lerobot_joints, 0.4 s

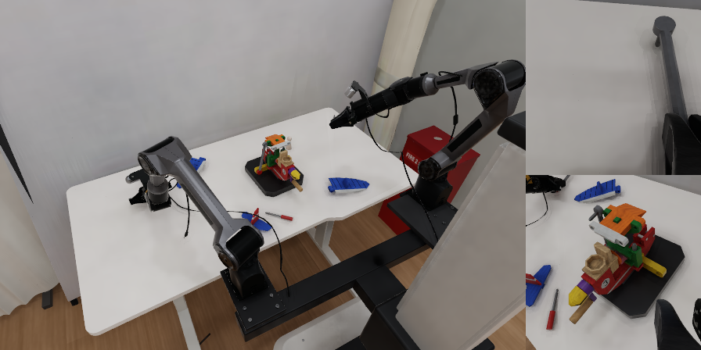R joints 4 73 -34 74 38 -89, 289 -153 256, 49 63 -60, 67 -71 -20, 19. L joints 22 144 -69 20 -42 -8, 518 465 16, 85 12 -52, 14 -99 1, 9. Camera -392 449 840, 66 -33 -68, -45 -89 0
{"right_j1.pos": 4.1, "right_j2.pos": 72.7, "right_j3.pos": -34.1, "right_j4.pos": 74.1, "right_j5.pos": 37.8, "right_j6.pos": -88.5, "right_grip.pos": 19, "left_j1.pos": 21.9, "left_j2.pos": 143.7, "left_j3.pos": -69.3, "left_j4.pos": 19.8, "left_j5.pos": -42.2, "left_j6.pos": -8.4, "left_grip.pos": 9}

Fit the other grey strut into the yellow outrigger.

{"right_j1.pos": 9.7, "right_j2.pos": 69.8, "right_j3.pos": -35.0, "right_j4.pos": 73.5, "right_j5.pos": 39.0, "right_j6.pos": -87.7, "right_grip.pos": 18, "left_j1.pos": 21.7, "left_j2.pos": 139.4, "left_j3.pos": -67.2, "left_j4.pos": 21.2, "left_j5.pos": -40.2, "left_j6.pos": -9.2, "left_grip.pos": 0}
